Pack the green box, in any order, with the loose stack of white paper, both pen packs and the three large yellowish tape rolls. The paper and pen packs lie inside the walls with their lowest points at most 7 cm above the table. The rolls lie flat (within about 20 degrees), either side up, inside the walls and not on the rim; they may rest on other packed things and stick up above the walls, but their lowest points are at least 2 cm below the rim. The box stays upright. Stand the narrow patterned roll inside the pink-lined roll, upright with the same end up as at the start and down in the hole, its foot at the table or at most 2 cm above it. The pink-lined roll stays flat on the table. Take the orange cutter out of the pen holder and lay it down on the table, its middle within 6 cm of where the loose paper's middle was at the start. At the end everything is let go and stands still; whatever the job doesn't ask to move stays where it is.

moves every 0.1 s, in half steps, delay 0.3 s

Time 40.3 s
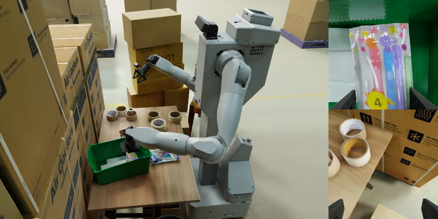C534 R434734704435565461449500586079e561741684 L442766525487594532593501536056e551707472

L498542498
L502534500
L500524500
L498512498500500500519
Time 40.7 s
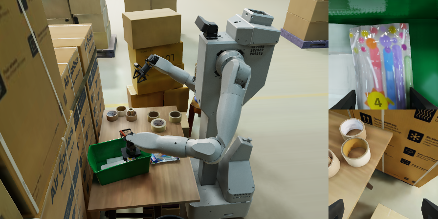C534 R434734704435565461449500586079e561741684 L442776526487594532593501537056e552711476

L498504500500500500519
L498500498500500502512
hold
L496498498
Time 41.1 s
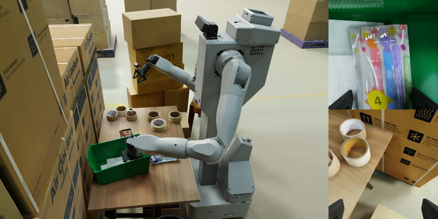C534 R434734704435565461449500586079e561741684 L443780526487594532593500538067e552713477

hold
hold
L498466498
L500432500
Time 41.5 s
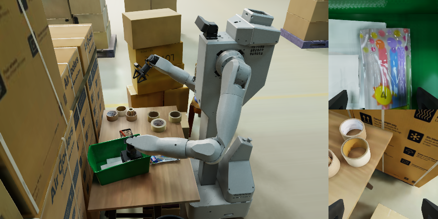C534 R434734704435565461449500586079e561741684 L443780526487594532593500538074e553713477

L498400496
L493384491
L491374493
L494376495
